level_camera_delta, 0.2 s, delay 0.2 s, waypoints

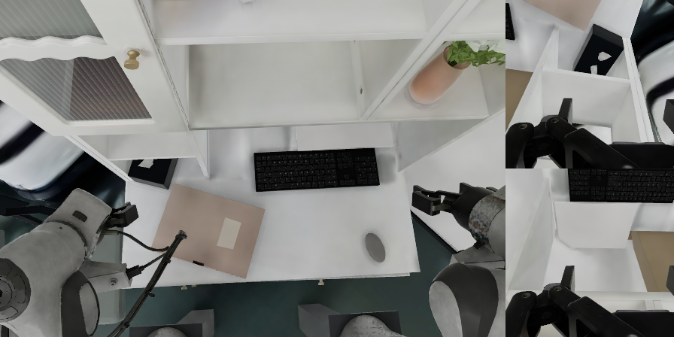R 384 703 148, -2 89 46, -100 1 -6, 89. L -282 760 111, -1 91 41, -98 6 -16, 89. Camera 1290, 2 97 26, 100 -2 0

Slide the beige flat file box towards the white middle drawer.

L494636522479461485500
